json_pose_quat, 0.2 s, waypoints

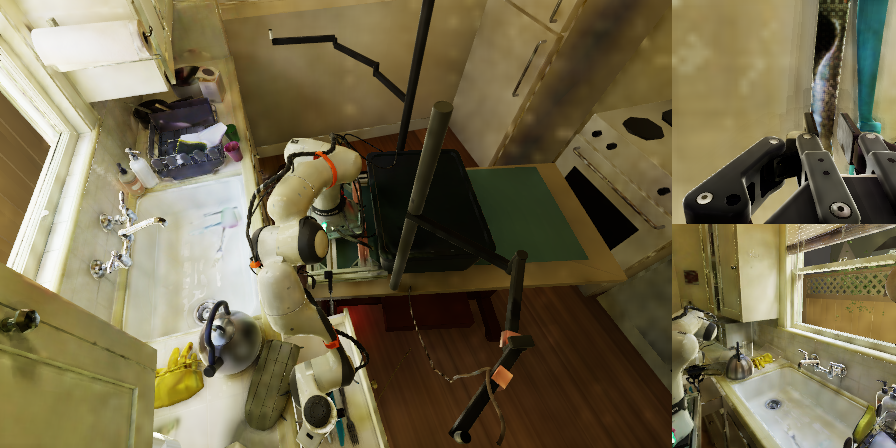R 22 674 27, -4 -1 -100, -98 -18 4, 22. Camera -10 757 1273, -3 -58 -81, -100 4 0
{"arm": {"position": [0.022, 0.674, 0.027], "rotation": [0.016, 0.769, -0.639, -0.010], "gripper": 0.022}}

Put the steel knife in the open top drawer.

{"arm": {"position": [0.024, 0.681, 0.007], "rotation": [0.003, 0.780, -0.626, 0.002], "gripper": 0.000}}
